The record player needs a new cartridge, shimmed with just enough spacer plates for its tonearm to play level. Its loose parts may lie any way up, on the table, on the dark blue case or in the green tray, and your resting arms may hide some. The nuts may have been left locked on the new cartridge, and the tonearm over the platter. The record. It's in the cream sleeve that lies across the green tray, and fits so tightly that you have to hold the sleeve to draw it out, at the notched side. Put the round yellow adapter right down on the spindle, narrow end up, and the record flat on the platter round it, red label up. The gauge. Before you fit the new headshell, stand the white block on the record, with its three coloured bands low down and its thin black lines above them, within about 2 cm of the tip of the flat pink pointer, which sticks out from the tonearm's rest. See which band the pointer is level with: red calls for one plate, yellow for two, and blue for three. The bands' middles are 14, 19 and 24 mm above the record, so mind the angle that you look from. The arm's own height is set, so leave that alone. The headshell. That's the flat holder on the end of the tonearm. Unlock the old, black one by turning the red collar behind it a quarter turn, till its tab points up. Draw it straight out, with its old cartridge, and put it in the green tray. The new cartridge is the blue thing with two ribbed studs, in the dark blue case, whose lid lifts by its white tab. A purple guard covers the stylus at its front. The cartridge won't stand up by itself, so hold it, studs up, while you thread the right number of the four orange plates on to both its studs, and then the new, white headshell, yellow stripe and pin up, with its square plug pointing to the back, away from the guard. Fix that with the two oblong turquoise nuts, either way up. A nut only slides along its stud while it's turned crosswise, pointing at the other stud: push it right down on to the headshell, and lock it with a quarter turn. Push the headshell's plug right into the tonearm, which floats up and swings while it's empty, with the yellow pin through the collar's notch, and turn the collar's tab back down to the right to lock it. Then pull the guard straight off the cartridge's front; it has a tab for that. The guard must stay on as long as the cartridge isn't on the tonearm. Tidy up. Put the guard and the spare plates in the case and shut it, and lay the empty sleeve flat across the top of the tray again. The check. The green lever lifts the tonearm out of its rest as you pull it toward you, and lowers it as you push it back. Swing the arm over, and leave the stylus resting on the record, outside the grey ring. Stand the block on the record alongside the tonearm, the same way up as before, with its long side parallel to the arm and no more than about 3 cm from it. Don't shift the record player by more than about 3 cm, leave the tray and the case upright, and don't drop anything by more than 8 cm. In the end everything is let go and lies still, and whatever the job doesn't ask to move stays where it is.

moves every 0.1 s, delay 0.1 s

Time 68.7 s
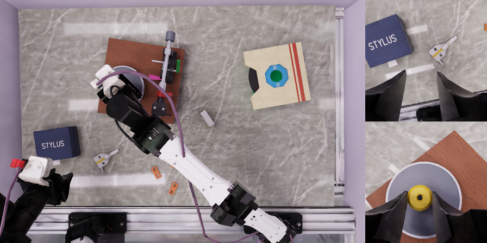C591 R445685278443549566576501565037 L413667215514578561598499480046

R502499505
R502498505
R502499504
R502501503
hold
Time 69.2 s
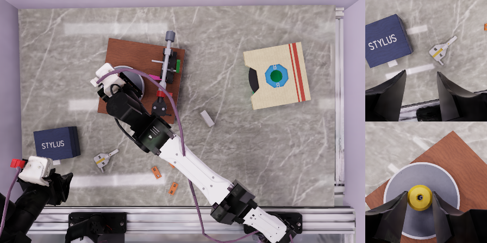C591 R445685279443549566576500565037 L413667215514578561598499480046

hold
hold
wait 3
R499500499500500499490
R499502499499500498490
R499504499498500497490
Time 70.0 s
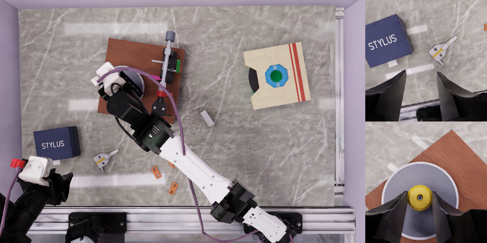C591 R445685279444550566576500565037 L413667215514578561598499480046

R499506498497500496490
R501509497497500496490
R502511496497500497490
R502511496498500497490
R501510497
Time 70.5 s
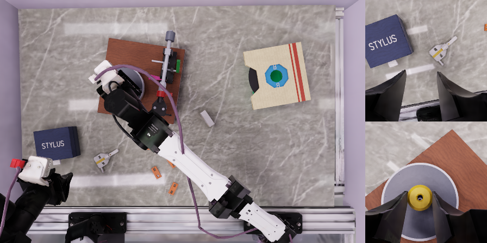C591 R445685280445551566576500565037 L413667215513578562598499480046

R501510497
R501512497
R501513497
R501514497
R500514497
R500513498
R499511498
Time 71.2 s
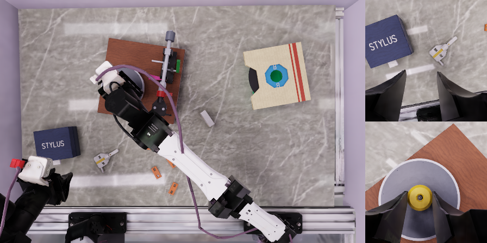C591 R445688279445553565576499565037 L413667215513578562598499480046

R499511499
R500510499
R500507500
R500506499
hold
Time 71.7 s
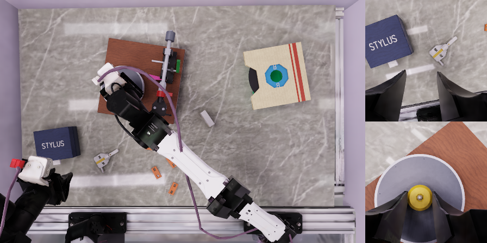C591 R445692279445554564576499565037 L413667215513578562598499480046

hold
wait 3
R500501499500501501514
R500501499500501501510
R500501499500501501510
hold
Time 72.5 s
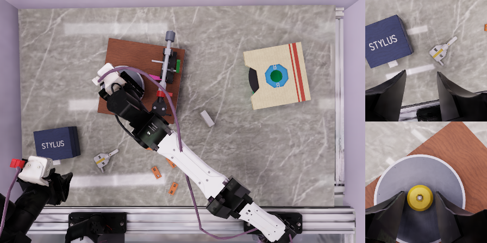C591 R445692279445553565576499565046 L413667215513578562598499480046

R502500498
R503500497
R505492496
R505485495
R506478494
